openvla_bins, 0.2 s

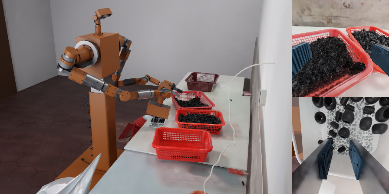R 69 188 2058, -17 84 52, 96 27 -12, 24. L 264 -29 2230, 88 44 -18, -33 31 -89, 88. Camera 916, 0 -94 -34

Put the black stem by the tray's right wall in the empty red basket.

128 131 129 128 128 128 66 128 128 128 128 128 128 255
